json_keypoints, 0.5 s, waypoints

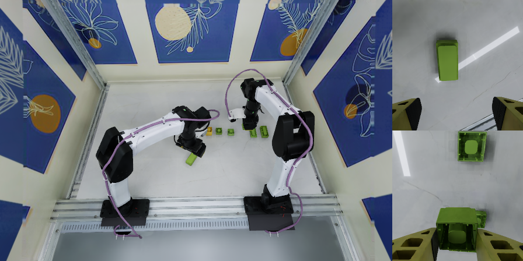R 355 -253 101, -4 -4 -100, 100 -1 -4, 31. L 220 16 109, -6 -8 -100, -54 -84 10, 63. Camera -113 -5 851, 51 0 -86, -2 -100 -1
{"right": {"points": [360.3, -247.9, 220.6, 329.7, -252.4, 101.9, 380.6, -252.8, 99.7]}, "left": {"points": [227.4, 25.5, 228.8, 198.0, -18.3, 113.4, 242.7, 51.0, 105.4]}}

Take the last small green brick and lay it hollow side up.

{"right": {"points": [349.8, -255.1, 183.3, 312.2, -262.9, 67.8, 352.8, -262.8, 61.9]}, "left": {"points": [218.0, 30.8, 170.6, 188.5, 8.6, 49.0, 232.4, 79.5, 54.1]}}
